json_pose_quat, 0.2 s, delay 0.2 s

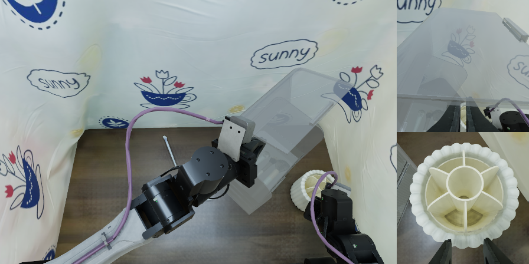R 199 -357 143, 53 -30 -79, -47 -88 2, 26. L 274 -105 452, 58 -79 -19, -67 -59 45, 5. Camera 60 40 938, 45 -3 -89, -3 -100 2
{"right": {"position": [0.199, -0.357, 0.143], "rotation": [0.086, 0.918, -0.227, 0.313], "gripper": 0.026}, "left": {"position": [0.274, -0.105, 0.452], "rotation": [0.413, 0.752, -0.178, 0.482], "gripper": 0.005}}

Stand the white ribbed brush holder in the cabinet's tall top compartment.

{"right": {"position": [0.217, -0.364, 0.130], "rotation": [0.082, 0.912, -0.230, 0.330]}}
